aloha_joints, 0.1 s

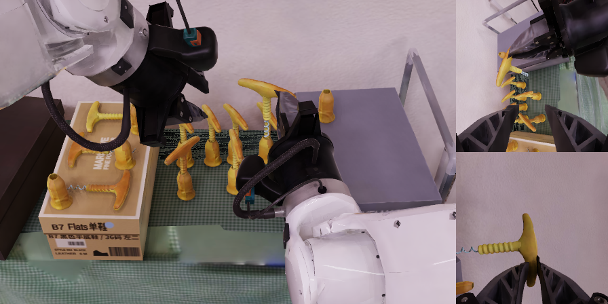R joints 27 -59 -42 -116 57 47 -60, 569 -46 282, 97 20 11, -10 -4 99, 13. L joints -77 -82 76 -93 -99 -3 -43, 497 60 332, 45 -42 -79, -87 1 -50, 35. Camera 14 5 728, 71 3 -70, 3 -100 -2
[-1.341, -1.427, 1.326, -1.626, -1.729, -0.060, -0.757, 0.40, 0.479, -1.021, -0.736, -2.020, 0.994, 0.821, -1.053, 0.14]

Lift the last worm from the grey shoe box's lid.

[-1.341, -1.427, 1.326, -1.626, -1.729, -0.060, -0.757, 0.41, 0.681, -1.114, -0.976, -2.099, 0.802, 0.780, -1.005, 0.00]
